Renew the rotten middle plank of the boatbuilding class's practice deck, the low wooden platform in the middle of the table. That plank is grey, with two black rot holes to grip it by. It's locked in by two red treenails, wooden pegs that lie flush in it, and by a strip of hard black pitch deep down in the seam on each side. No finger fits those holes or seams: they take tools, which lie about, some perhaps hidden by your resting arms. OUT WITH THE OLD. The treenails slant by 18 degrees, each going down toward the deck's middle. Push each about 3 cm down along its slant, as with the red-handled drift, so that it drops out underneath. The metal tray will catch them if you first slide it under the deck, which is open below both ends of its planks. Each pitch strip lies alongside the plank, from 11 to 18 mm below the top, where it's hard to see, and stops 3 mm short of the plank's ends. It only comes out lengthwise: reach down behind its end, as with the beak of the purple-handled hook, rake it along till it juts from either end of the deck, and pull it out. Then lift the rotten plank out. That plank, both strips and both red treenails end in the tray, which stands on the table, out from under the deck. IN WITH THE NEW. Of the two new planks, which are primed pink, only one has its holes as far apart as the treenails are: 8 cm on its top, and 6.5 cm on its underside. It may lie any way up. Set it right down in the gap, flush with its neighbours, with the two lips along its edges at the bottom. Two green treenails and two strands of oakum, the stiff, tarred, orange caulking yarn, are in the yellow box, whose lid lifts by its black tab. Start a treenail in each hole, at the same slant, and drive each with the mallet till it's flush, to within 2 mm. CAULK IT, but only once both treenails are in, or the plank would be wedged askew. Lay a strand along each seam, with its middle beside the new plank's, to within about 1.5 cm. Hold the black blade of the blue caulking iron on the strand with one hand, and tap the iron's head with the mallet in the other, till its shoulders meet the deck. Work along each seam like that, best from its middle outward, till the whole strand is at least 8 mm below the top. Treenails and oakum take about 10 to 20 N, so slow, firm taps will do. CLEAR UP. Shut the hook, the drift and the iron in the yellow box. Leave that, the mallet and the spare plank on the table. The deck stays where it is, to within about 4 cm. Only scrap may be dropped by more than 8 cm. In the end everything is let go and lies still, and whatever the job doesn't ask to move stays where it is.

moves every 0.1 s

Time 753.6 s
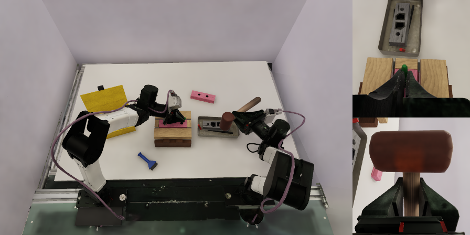C559 R563695372444510582494401509025 L511705370595531503503500400007

L499501500
L498502500
L498503500
L497504500
L497504500
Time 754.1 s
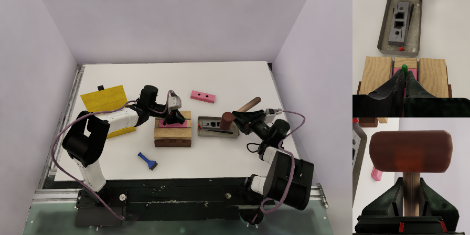C559 R563695372444510582494401509025 L511706370595532503503499400007

L497503501
L498502502
L498502502
L497504502
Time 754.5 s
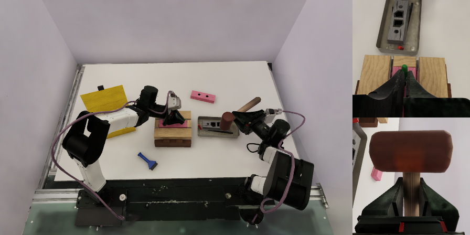C559 R563695372444510582494401509025 L510707370595532503503499400007

L497506502
L497506503
L497506504
L497507504
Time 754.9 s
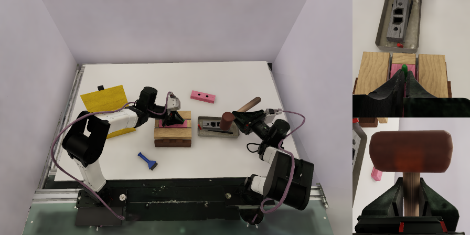C559 R563695372444510582494401509025 L510708370595532503504499400007

L497510503
L497513503
L498512502
L498512502
